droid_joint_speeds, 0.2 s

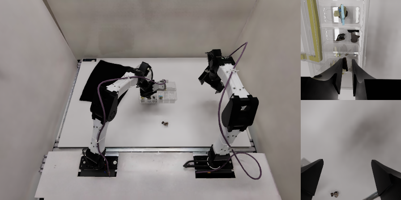R joints 2 106 100 -68 17 44, 388 -316 166, 29 -29 -91, -70 -71 1, 86. L joints -29 125 103 -50 23 59, 401 37 62, 7 -49 -87, -100 1 -8, 17. Camera -183 23 954, 52 1 -85, 0 -100 -1

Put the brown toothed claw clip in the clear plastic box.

[0.00, 0.00, 0.00, 0.00, 0.00, 0.00, 0.01, 0.00, 0.00, 0.00, 0.00, 0.00, 0.00, 0.88]
